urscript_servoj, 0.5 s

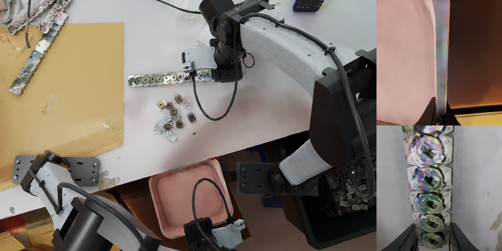R joints 31 103 67 -53 -1 -67, 266 -114 36, -1 2 -100, 99 15 -1, 30. L joints -115 132 89 -57 -9 -44, -134 -76 -43, 21 8 -97, -92 -31 -23, 4. Camera 6 -2 718, 17 -5 -98, 4 -100 6
servoj([0.5393, 1.7975, 1.1616, -0.9333, -0.0218, -1.1774]) # right
rq_move(178) # right
servoj([-2.0035, 2.2957, 1.5507, -0.9884, -0.1623, -0.7731]) # left
rq_move(245) # left

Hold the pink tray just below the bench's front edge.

servoj([0.5533, 1.8312, 1.1132, -0.8592, -0.0100, -1.1874]) # right
rq_move(255) # right
servoj([-1.9559, 2.2577, 1.4931, -0.9439, -0.1577, -0.7116]) # left
rq_move(255) # left
